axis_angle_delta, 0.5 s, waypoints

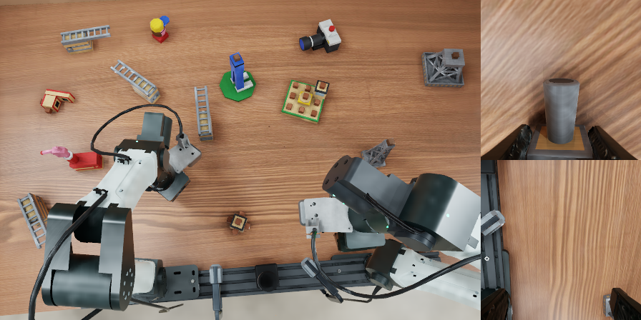R 96 -125 210, 16 20 -97, 99 0 16, 68. L 228 207 17, 5 -5 -100, -68 -73 0, 31. Camera -4 50 883, 31 -1 -95, -7 -100 -1

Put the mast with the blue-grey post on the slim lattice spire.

right position: 0.0 0.0 0.0; rotation: -0.67 0.73 0.12 0.9
left position: 0.4 -0.3 5.1; rotation: 0.99 0.08 0.07 0.8; gripper: 1.6
